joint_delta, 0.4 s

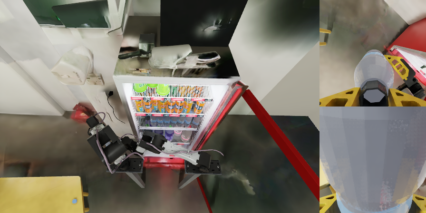R joints 72 174 100 59 -8 -2, 173 385 335, 16 96 -25, 99 -17 0, 54. L joints 43 76 27 -22 0 0, 176 393 471, 24 22 -95, 68 -73 0, 24. Camera -196 24 1419, 55 1 -84, 2 -100 0

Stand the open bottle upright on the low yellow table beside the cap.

R500499500502500499540 L498502501500499498476
